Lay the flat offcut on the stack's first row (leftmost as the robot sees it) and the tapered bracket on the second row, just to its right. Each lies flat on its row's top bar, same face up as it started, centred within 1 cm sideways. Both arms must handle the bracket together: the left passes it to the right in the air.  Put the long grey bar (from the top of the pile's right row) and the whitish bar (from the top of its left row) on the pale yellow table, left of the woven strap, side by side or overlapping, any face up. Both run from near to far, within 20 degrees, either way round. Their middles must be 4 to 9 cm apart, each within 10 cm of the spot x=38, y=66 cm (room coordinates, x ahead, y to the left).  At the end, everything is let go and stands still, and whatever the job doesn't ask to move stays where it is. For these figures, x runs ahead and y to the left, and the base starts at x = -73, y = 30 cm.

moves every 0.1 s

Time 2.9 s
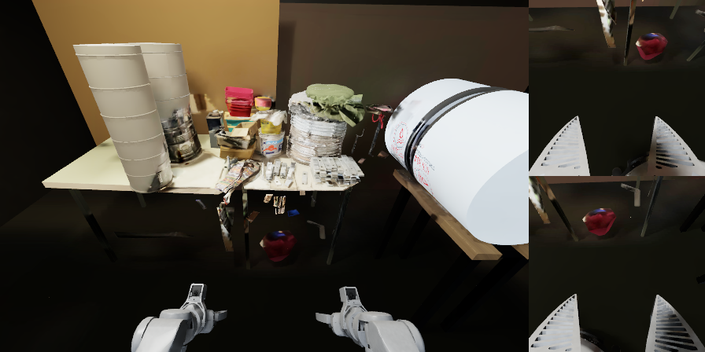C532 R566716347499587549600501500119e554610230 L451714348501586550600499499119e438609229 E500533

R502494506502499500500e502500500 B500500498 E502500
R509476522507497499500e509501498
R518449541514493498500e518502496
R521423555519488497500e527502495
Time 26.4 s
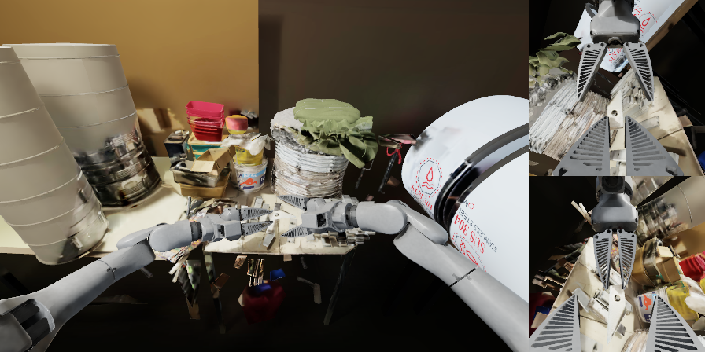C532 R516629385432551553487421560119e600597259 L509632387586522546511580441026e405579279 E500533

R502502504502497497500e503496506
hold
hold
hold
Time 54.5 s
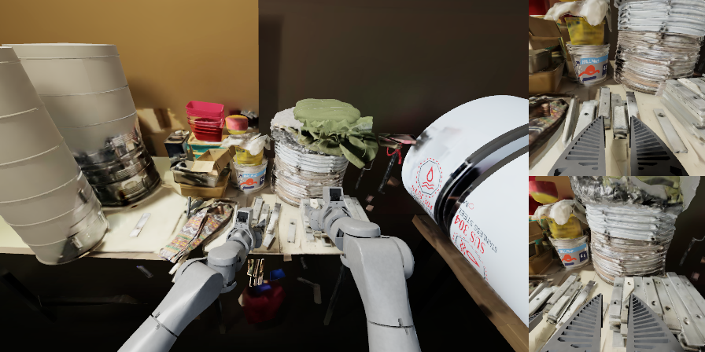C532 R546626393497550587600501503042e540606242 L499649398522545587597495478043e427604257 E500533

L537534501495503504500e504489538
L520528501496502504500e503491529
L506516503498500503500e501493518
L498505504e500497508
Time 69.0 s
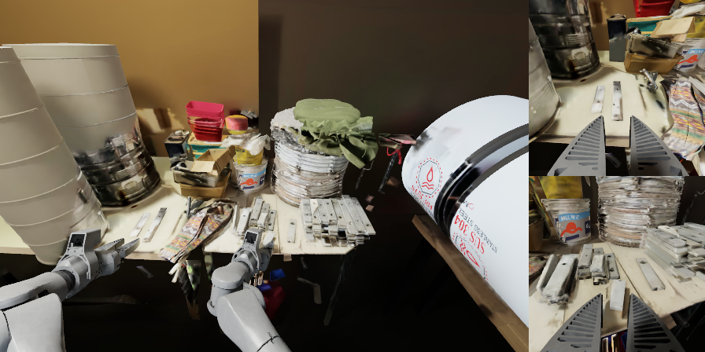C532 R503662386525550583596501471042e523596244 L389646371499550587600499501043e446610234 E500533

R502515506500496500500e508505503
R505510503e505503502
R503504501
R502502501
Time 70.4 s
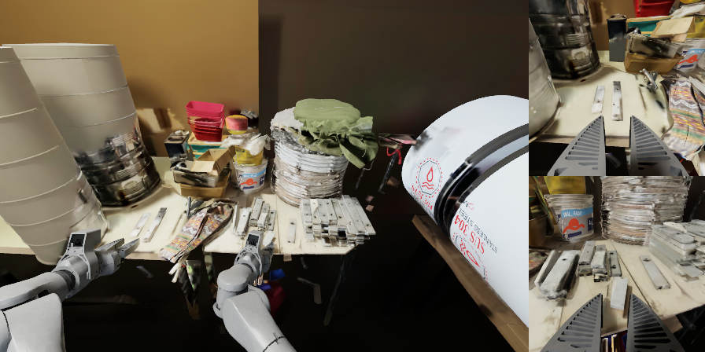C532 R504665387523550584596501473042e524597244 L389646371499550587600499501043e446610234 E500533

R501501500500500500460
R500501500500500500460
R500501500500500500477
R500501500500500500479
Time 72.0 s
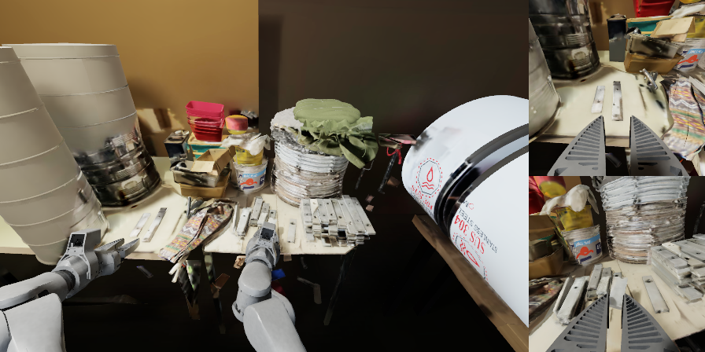C532 R507647388510539591597516482021e530601232 L389646371499550587600499501043e446610234 E500533

R511474492506498502490e510504478
R505490495e504501490
R502498497
R500499499
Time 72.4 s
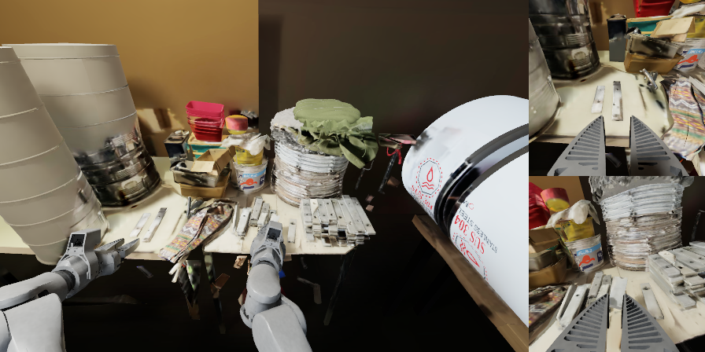C532 R509643386509536593597518484021e532602227 L389646371499550587600499501043e446610234 E500533

hold
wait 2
R501498503500499499490e501500501
R506495511500496497490e502501505
R515490522500494495490e503503511
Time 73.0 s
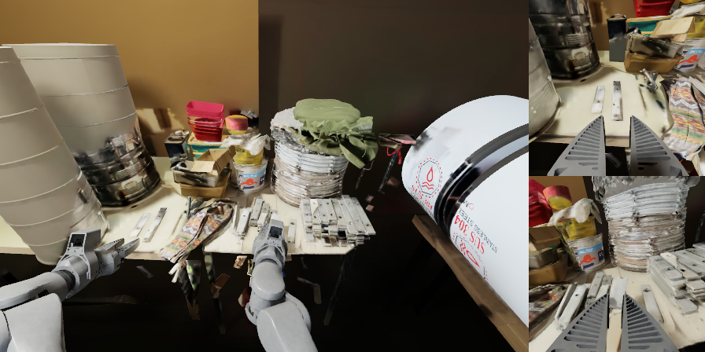C532 R510643389506537593598515488021e533602228 L389646371499550587600499501043e446610234 E500533

R523487529500493493490e504503517
R530487531499492492490e505503520
R537490528498492493490e506503522
R542493523496493494490e507503523
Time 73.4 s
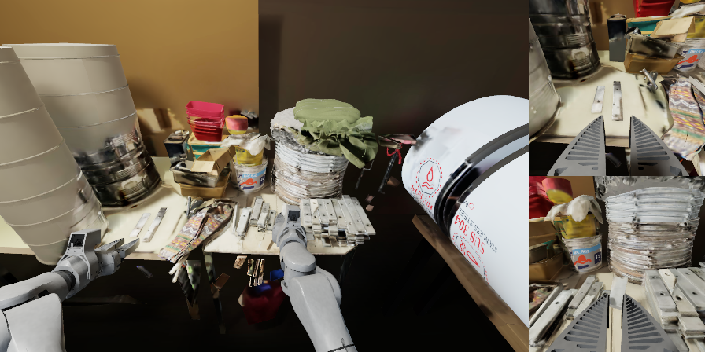C532 R524640399499539592600505499021e535604236 L389646371499550587600499501043e446610234 E500533

R546496517494495495490e507502524
R545497511493496496490e506501523
R541498505494498498490e506501519
R532497502495499500490e505500515
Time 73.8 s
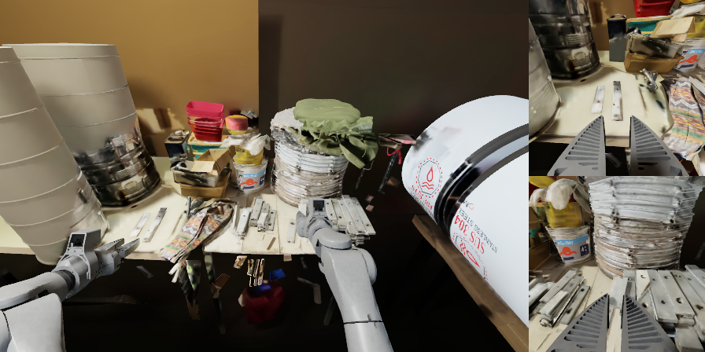C532 R541641402497548587600501504021e537604243 L389646371499550587600499501043e446610234 E500533

R519497501497500500490e503500510
R508496502e501500505
R502497502
R502497502
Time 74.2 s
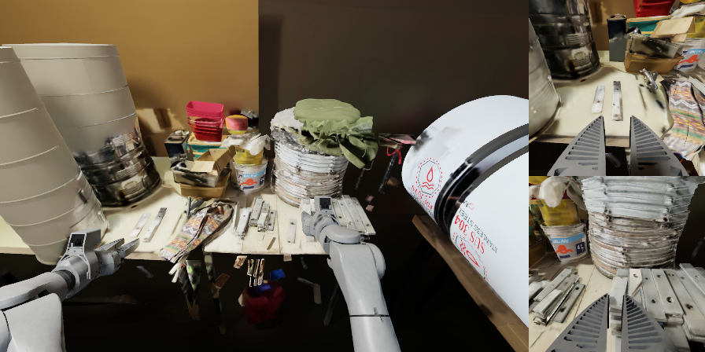C532 R544641402497550587600501503021e538604245 L389646371499550587600499501043e446610234 E500533

R501497501
R501498501
R501498501
R501498501
R501498501
R501498501
R501498501
R501498501
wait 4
R500504501e501500501
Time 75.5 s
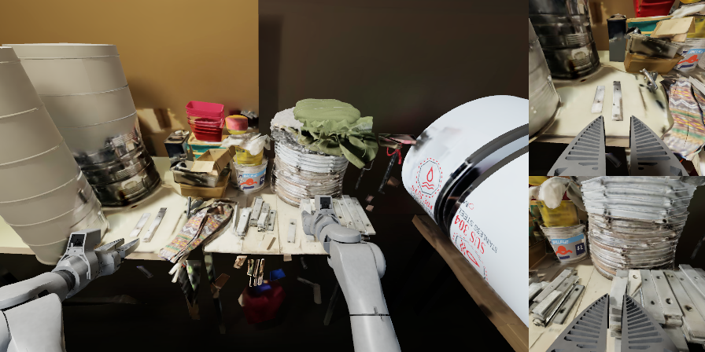C532 R544641402497550587600501503021e538604245 L389646371499550587600499501043e446610234 E500533

R500510504e501500502
R500512504e501500502
R499506502e501500501
R498505500
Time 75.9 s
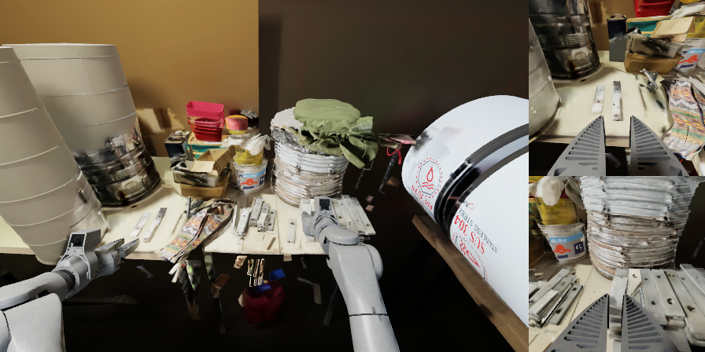C532 R545643403497549587600500503021e538604246 L389646371499550587600499501043e446610234 E500533

R499504499
R499504499
R499504498
R498504498
R498504498
R498504498
R498504499
R498504499
R499504498
R499504498
R499503499
R499503499
R499503499499500501519
R499503498499500501519
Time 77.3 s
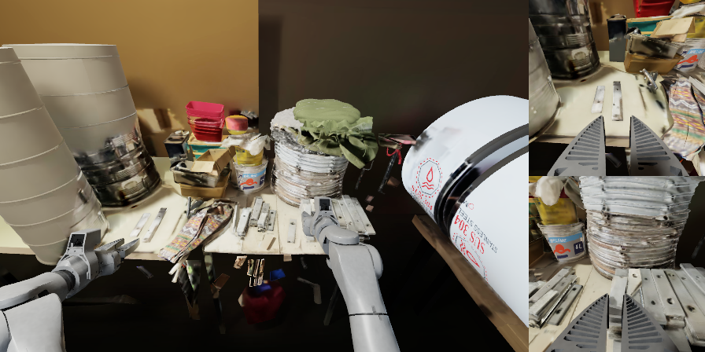C532 R545643403497550587600500503029e539605246 L389646371499550587600499501043e446610234 E500533

R498503498499499501517
R497501500e507503499
Re506502499
hold
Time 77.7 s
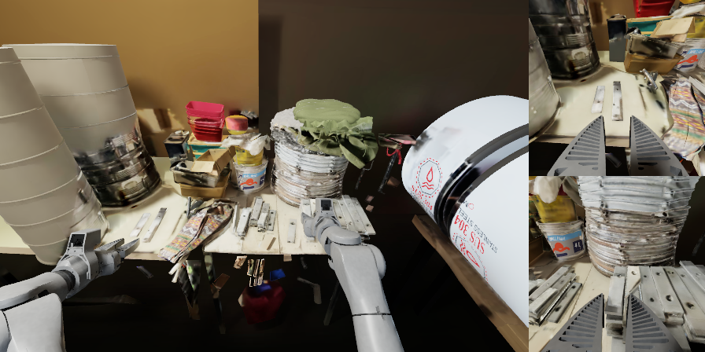C532 R546644403497550586600501503038e540605246 L389646371499550587600499501043e446610234 E500533

R496499500
R496499500
R496499500
R496499500
R496499500
R497499500
hold
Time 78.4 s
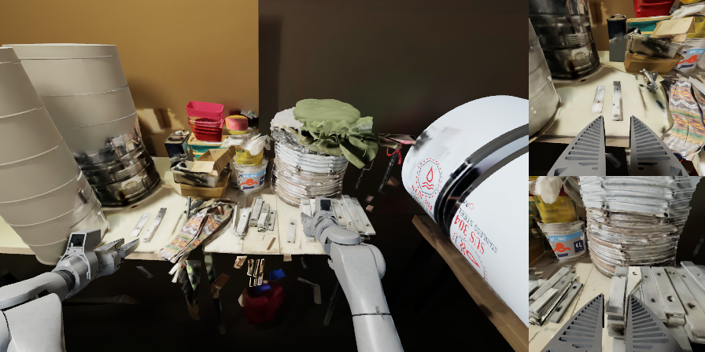C532 R545644403496550586600501504038e540605245 L389646371499550587600499501043e446610234 E500533

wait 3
R499496496500501499500e498500495
R497487485500503499500e495500486
R497479471500506499500e493500475
R498475461500507500500e492499468
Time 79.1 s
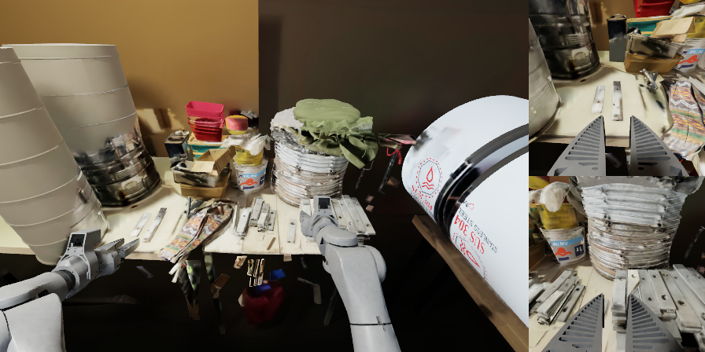C532 R544636396501549587600500498038e538605240 L389646371499550587600499501043e446610234 E500533

R500477460499506501500e492498469
R502486471499504501500e495498479
R501496486e498499490
R501502495
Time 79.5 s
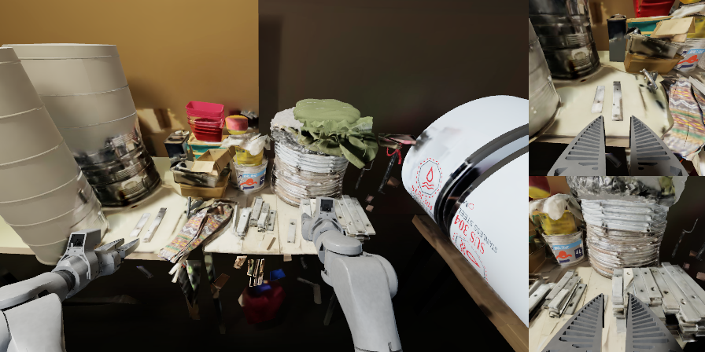C532 R544631387505550587600501494038e536604233 L389646371499550587600499501043e446610234 E500533

R500502498
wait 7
B506499500
B511499500
B516499500
B520499500
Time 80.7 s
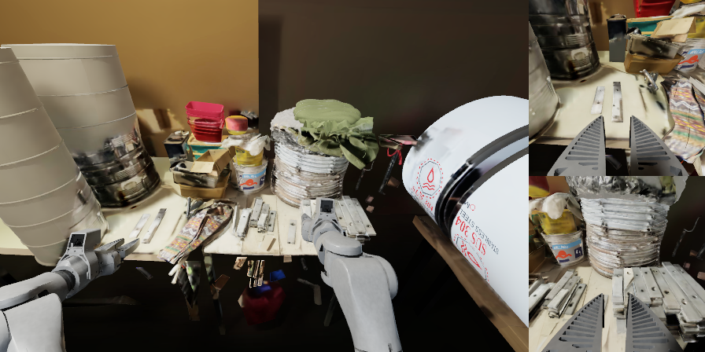C532 R542632391505550587600501494038e534606237 L387647376499550587600499501043e444611239 E500533

B522499500
B523499500
B523499499
B523499500
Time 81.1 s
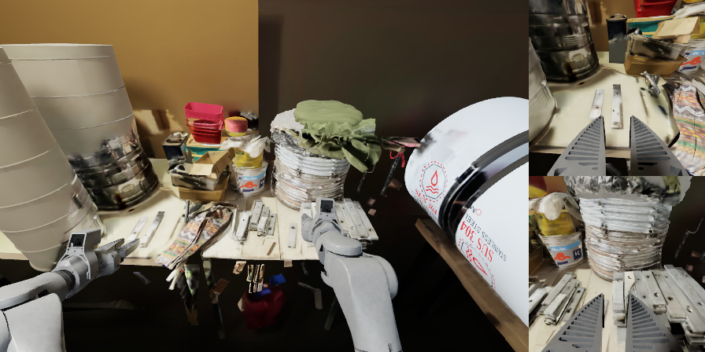C532 R543635392504550587600501495038e538608238 L389649374498550587600499503043e447614238 E500533

B523499500
B523499500
B523499500
B523499500
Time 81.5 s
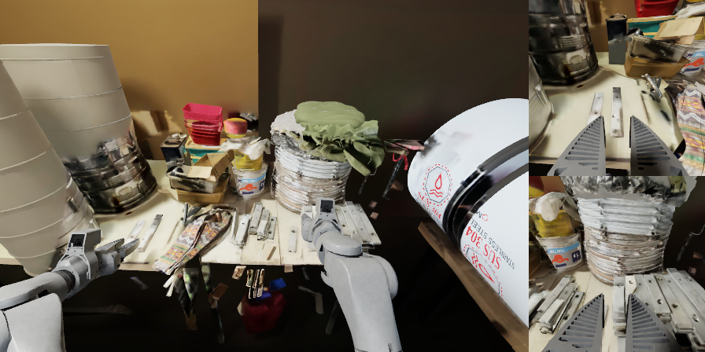C533 R542631390505550587600501493038e534604236 L388646375500550587600499501043e444610238 E500533

B518499500
B513499500
B508499500
hold
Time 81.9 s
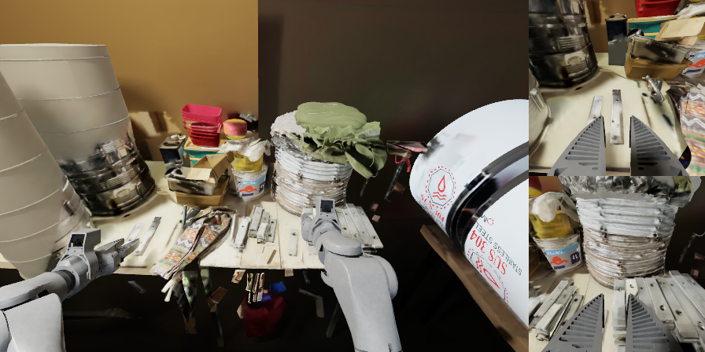C533 R543632390505550587600501494038e535606235 L388647374499550587600499501043e445611237 E500533

hold
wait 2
L505495507501500499500e499500502
L519483526504501498500e494500506
L541469547507503496500e489499511
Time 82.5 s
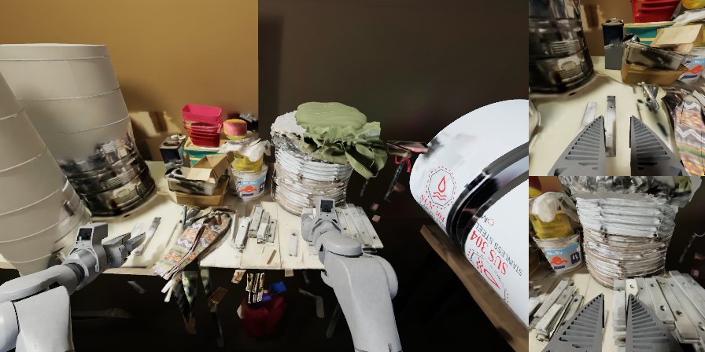C533 R543632390505550587600501494038e535606235 L395643381502547588600496500043e444611239 E500533

L561465555506505495500e485499514
L578470552504507493500e483498516
L587481540501508493500e484497515
L586494525497509495500e486497513
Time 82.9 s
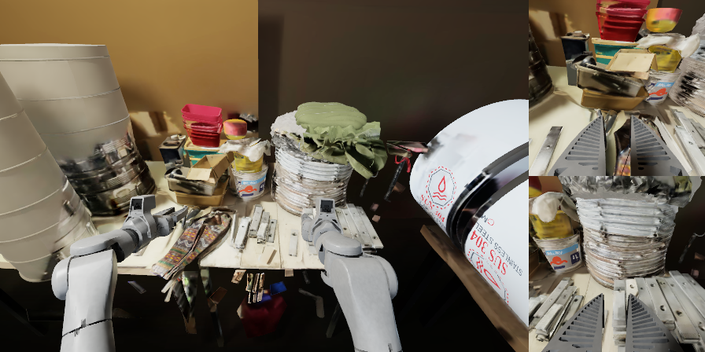C533 R543632390505550587600501494038e535606235 L430633400516542589598486489043e439611245 E500533

L572502512496508497500e489497511
L544503504497505499500e493498506
L517502500e496499503
L502500500
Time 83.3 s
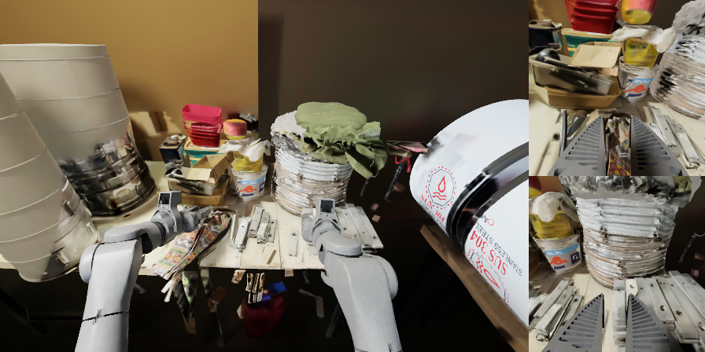C533 R543632390505550587600501494038e535606235 L446634402522545586597484483043e436610247 E500533

hold
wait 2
L504501503e501500503
L514505512499500499500e502499511
L528511523498501498500e504498522
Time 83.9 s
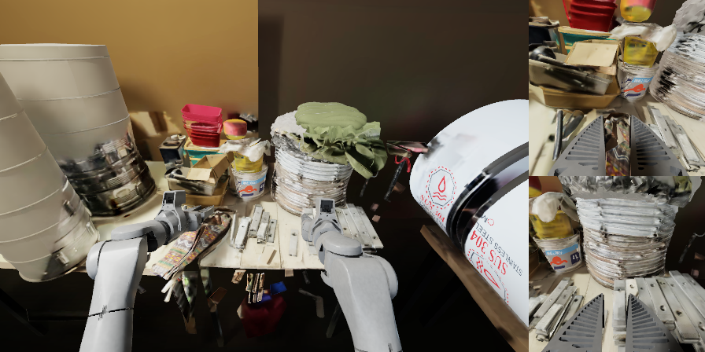C533 R543632390505550587600501494038e535606235 L450636404523546586597483483043e437609250 E500533

L540514533498502497500e506496531
L550516539498502498500e508493539
L557517542497501499500e510490544
L560518541496501501500e511486548
